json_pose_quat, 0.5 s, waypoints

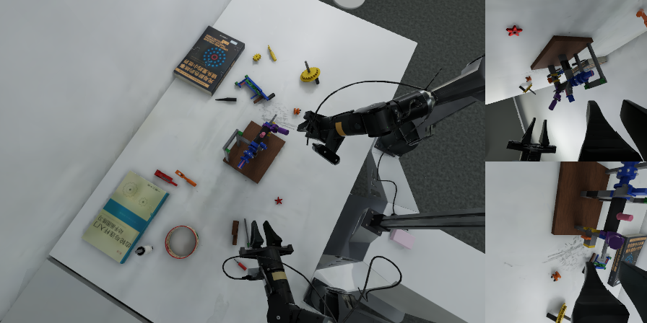R 298 -90 198, 55 4 -83, 82 12 55, 30. L 281 212 178, 60 -65 -47, 80 48 35, 29. Camera 321 237 876, 13 -22 -97, -87 -49 0
{"right": {"position": [0.298, -0.090, 0.198], "rotation": [0.203, 0.632, 0.719, 0.206], "gripper": 0.030}, "left": {"position": [0.281, 0.212, 0.178], "rotation": [0.504, 0.498, 0.697, -0.108], "gripper": 0.029}}

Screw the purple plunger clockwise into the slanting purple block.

{"right": {"position": [0.306, -0.080, 0.207], "rotation": [0.346, 0.328, 0.873, 0.099], "gripper": 0.031}, "left": {"position": [0.281, 0.213, 0.178], "rotation": [0.504, 0.496, 0.699, -0.105]}}
